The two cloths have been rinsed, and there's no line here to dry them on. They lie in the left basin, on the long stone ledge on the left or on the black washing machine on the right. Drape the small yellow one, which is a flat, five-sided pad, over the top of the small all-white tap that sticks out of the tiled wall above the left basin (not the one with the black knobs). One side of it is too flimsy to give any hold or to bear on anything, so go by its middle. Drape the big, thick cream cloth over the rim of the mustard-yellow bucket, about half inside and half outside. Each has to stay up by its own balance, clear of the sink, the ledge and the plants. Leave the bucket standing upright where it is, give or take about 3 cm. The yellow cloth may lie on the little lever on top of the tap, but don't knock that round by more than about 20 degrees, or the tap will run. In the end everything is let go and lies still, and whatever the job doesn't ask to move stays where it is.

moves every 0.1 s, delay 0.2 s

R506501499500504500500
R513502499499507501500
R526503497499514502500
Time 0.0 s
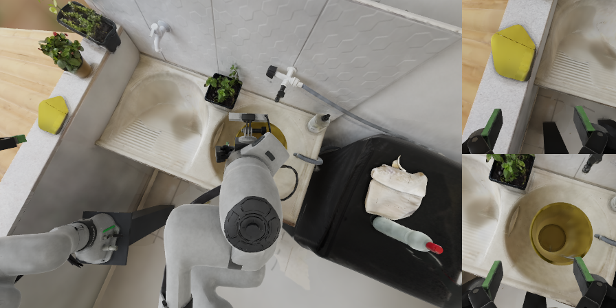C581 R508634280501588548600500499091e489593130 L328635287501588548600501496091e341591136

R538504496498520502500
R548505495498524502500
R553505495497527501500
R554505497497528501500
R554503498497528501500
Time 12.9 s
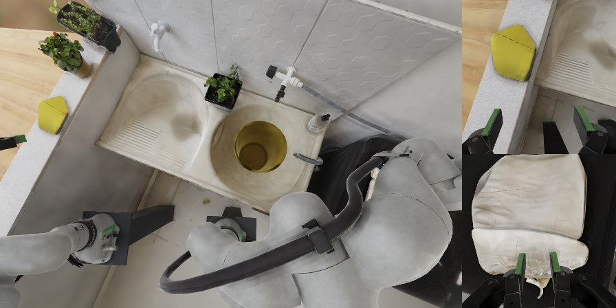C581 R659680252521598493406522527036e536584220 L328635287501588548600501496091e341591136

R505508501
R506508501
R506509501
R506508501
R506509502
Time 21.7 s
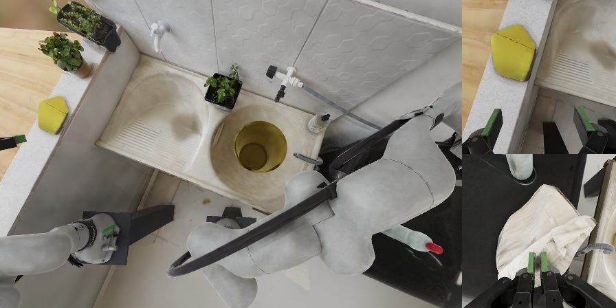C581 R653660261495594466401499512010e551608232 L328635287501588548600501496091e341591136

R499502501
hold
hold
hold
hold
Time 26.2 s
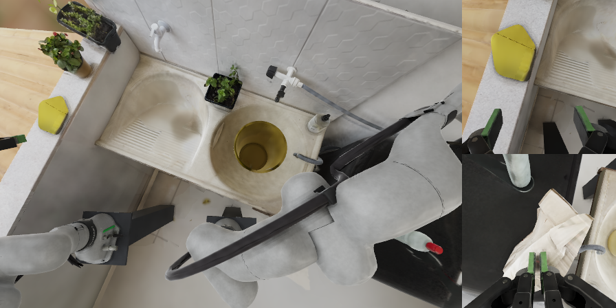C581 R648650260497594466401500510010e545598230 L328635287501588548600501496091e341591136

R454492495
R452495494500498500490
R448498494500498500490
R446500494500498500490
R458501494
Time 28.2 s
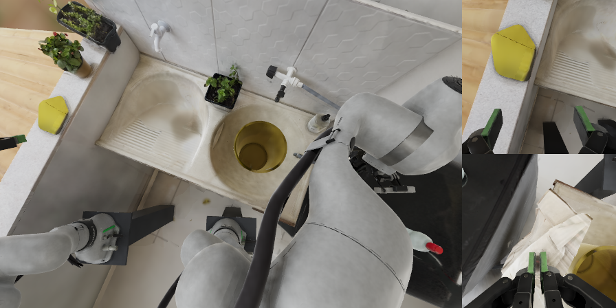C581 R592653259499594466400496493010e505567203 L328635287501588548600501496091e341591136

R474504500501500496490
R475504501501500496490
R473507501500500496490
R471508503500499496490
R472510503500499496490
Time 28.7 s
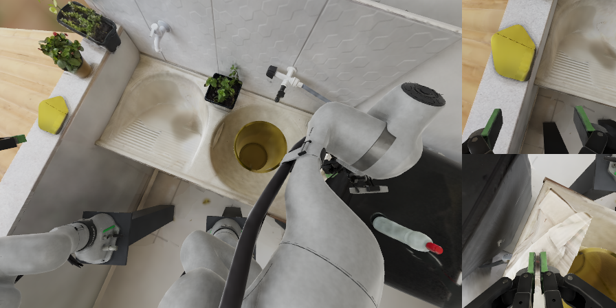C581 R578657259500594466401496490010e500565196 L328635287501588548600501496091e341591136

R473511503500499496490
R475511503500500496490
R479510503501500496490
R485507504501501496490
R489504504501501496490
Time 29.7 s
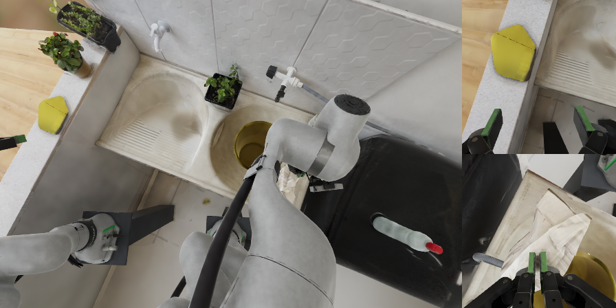C581 R559669259502594466401497485010e494565189 L328635287501588548600501496091e341591136

R499497505501502497490
R499497506501502497490
R500496506501502497490
R502494506501502497490
R504493506501502497490
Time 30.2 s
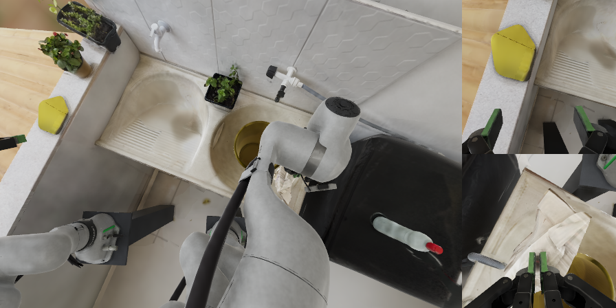C581 R557671259503594466401497484010e494565188 L328635287501588548600501496091e341591136

R506492506501503497490
R506491506501503497490
R506491506501503497490
R506492506500502497490
R506493504
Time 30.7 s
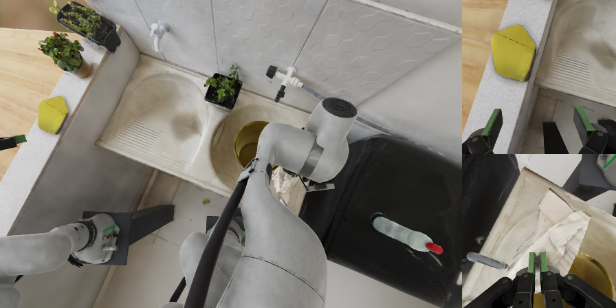C581 R556671259503594466401498484010e494565188 L328635287501588548600501496091e341591136

R506495503
R505497500
R504499499
R502501498
R500502499
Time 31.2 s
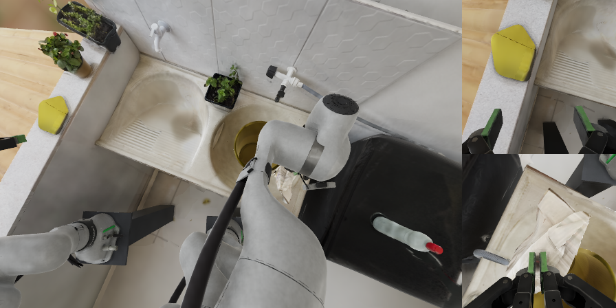C581 R558669261505594468401501486010e493565188 L328635287501588548600501496091e341591136

R500502499
hold
hold
hold
hold
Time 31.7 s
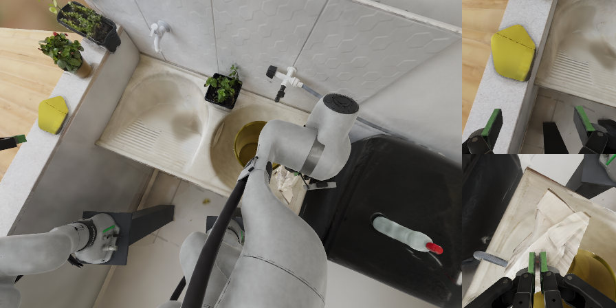C581 R558669261505594466401500486010e493565189 L328635287501588548600501496091e341591136

hold
hold
hold
hold
hold
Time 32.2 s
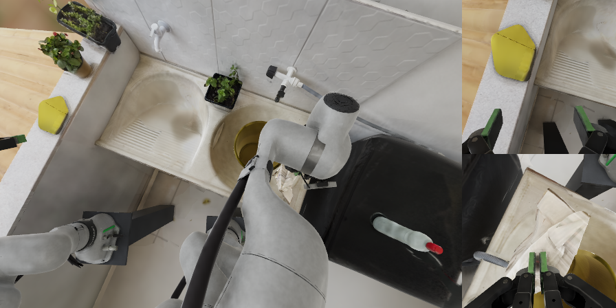C581 R558669261505594466401500486010e494565189 L328635287501588548600501496091e341591136

hold
hold
hold
hold
hold
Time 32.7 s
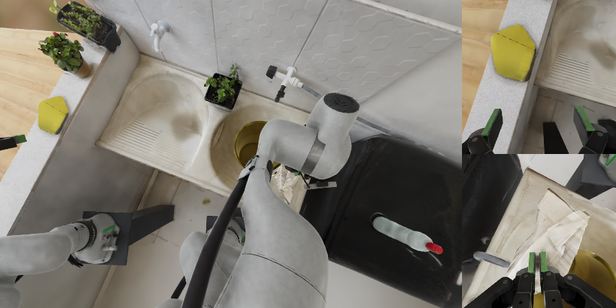C581 R558669261505594466401500486009e494565189 L328635287501588548600501496091e341591136

hold
hold
hold
hold
hold
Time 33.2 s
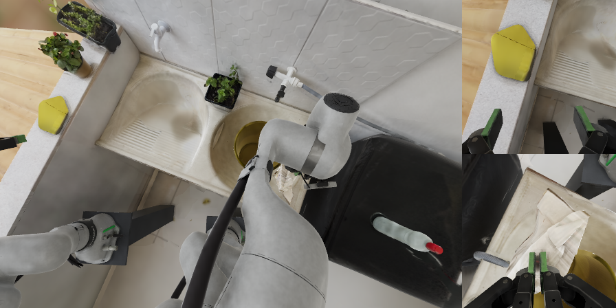C581 R558669261505594466401500486009e494565189 L328635287501588548600501496091e341591136

hold
hold
hold
hold
hold
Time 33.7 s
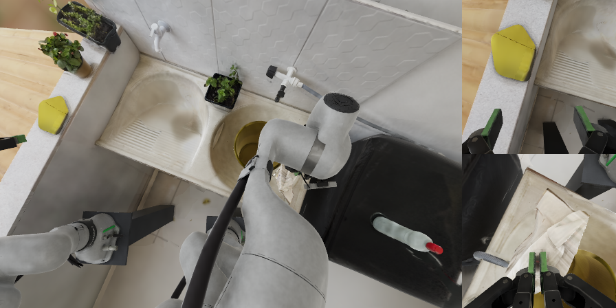C581 R558669261505594466401500486009e494565189 L328635287501588548600501496091e341591136

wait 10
R496503503
R494506506
R490510510
R486515515
R484518519
R483522523
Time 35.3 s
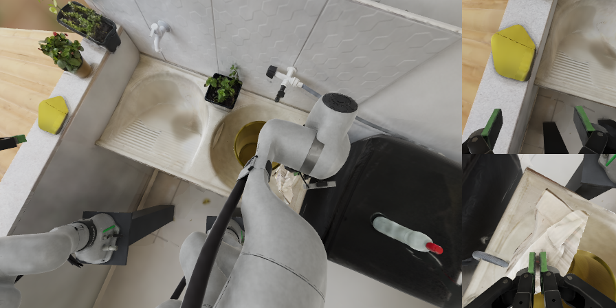C581 R557670261505594466401500485009e494565190 L328635287501588548600501496091e341591136

R485523524
R486524523
R487523521
R488523520502503500491
R488522519502503500491
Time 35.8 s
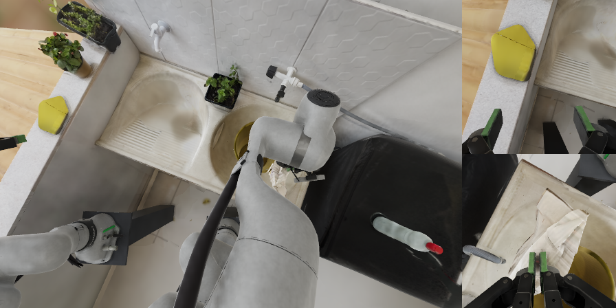C581 R552675266505594465401499484009e494565193 L328635287501588548600501496091e341591136

R488522518
R488522517
R488523517
R488523517501502498491
R488523517501502497491
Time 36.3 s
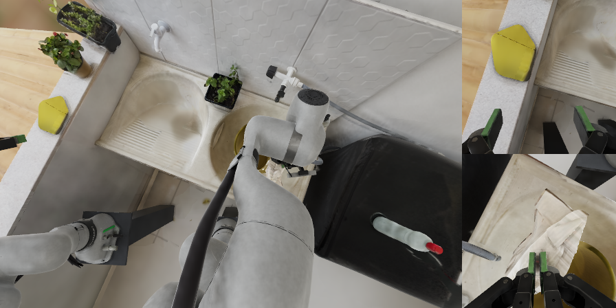C581 R549680269505594466401499484009e496565196 L328635287501588548600501496091e341591136

R488522516502502496491
R489521515502502496491
R491520514502502495491
R493519513502502493491
R494519513502502492491
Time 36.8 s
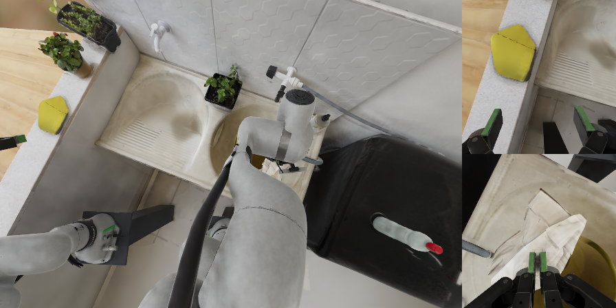C581 R544686273507594466401502484009e496565200 L328635287501588548600501496091e341591136

R494519513502501492491
R495515511502501494491
R495514511502501495491
R496514511502501495491
R496514511502501495491
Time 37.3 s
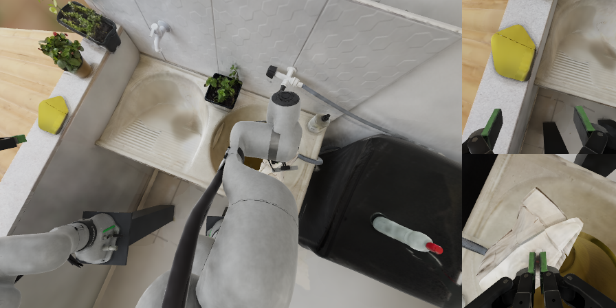C581 R543690274513593467401508485009e496566201 L328635287501588548600501496091e341591136

R495516512502501495491
R495516513502501494491
R497515512502501495491
R499514510502501496491
R500512508502502498491
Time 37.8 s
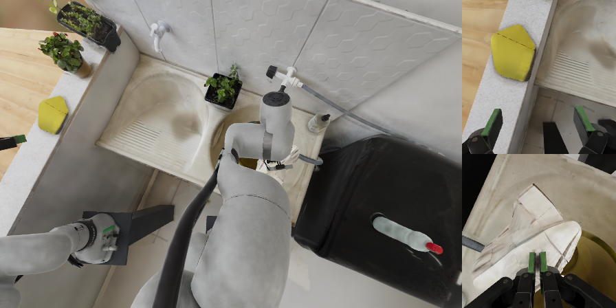C581 R541691275518593467402513484009e494566202 L328635287501588548600501496091e341591136

R499511508503502500491
R498509509503502500491
R496509509503502501491
R495509510503502501491
R495508508503502501491
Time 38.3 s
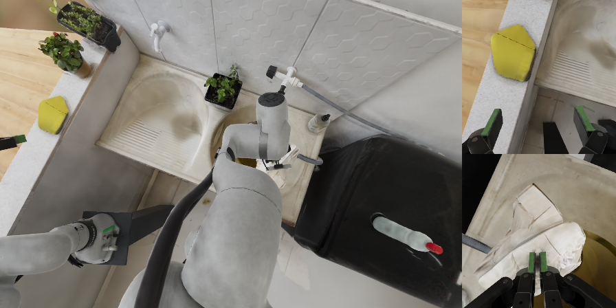C581 R542692275521592466403516484009e492566205 L328635287501588548600501496091e341591136

R497506507
R498504504
R499501502
hold
hold
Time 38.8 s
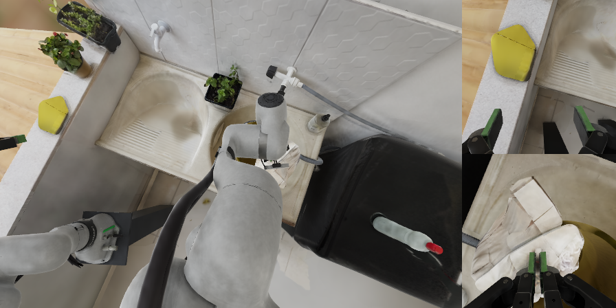C581 R541695277519593469402515486009e492566206 L328635287501588548600501496091e341591136

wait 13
R499500500500498500491
R497501501
R494502502500496499491
R493503503500495499491
R492504503500494499491
R492505503500494498491
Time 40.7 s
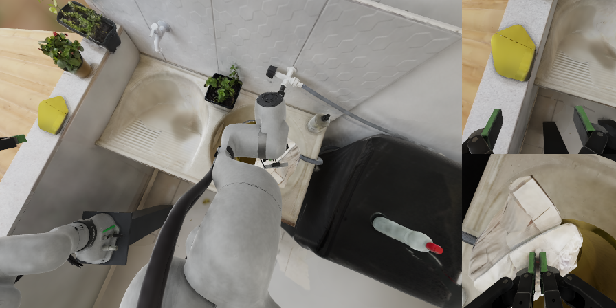C581 R540695278520593469402516485009e492566206 L328635287501588548600501496091e341591136

R493507502500493498491
R494508501500493498491
R497510499500494498491
R498512498500494498491
R500511497500495498491
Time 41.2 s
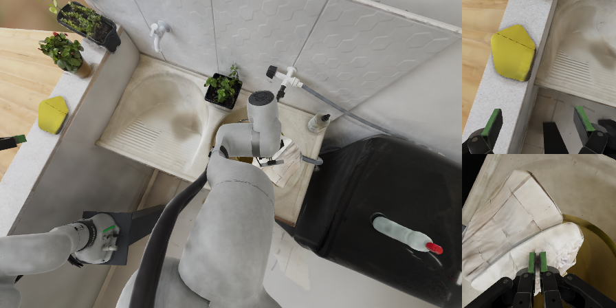C581 R536695280522593470403516480009e491566207 L328635287501588548600501496091e341591136

R500512497500495498491
R499512498501495498491
R500511498501496498491
R500508498501497499491
R502506497
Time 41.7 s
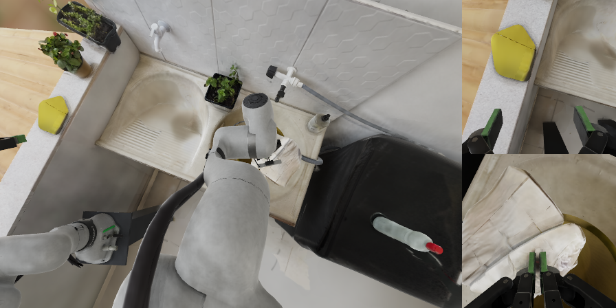C581 R535698281524593471404518476009e490566208 L328635287501588548600501496091e341591136

R502504497
R502504497
R502504497
R502503497
R502502497
